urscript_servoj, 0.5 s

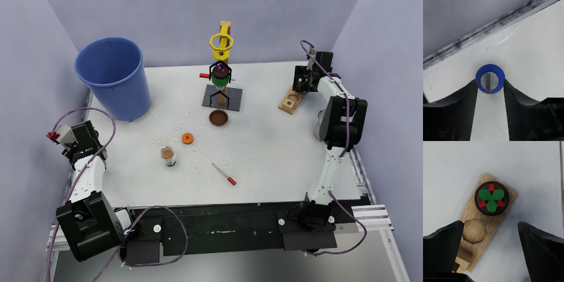R joints -11 129 100 -18 -3 -3, 563 -409 68, 69 -8 -72, -12 -99 0, 79. L joints 20 68 37 -17 -29 -29, 249 475 107, 36 68 -64, 88 -48 -1, 35. Camera -158 35 957, 47 -2 -88, -5 -100 0
servoj([-0.1921, 2.2515, 1.7504, -0.3067, -0.0549, -0.0580]) # right
rq_move(32) # right
servoj([0.3472, 1.1955, 0.6454, -0.2918, -0.5143, -0.5030]) # left
rq_move(158) # left

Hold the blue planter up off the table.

servoj([-0.1917, 2.2468, 1.7459, -0.2906, -0.0546, -0.0578]) # right
rq_move(34) # right
rq_move(157) # left
